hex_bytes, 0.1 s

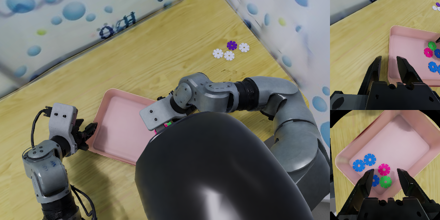R -10 643 149, -41 88 -24, -48 2 88, 52. L -196 640 150, 30 72 63, 95 -16 -27, 34. Camera 703, 0 96 28, 100 0 0

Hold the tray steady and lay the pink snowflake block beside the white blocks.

7F780081B7F77F07EE5B3800800800800800800967
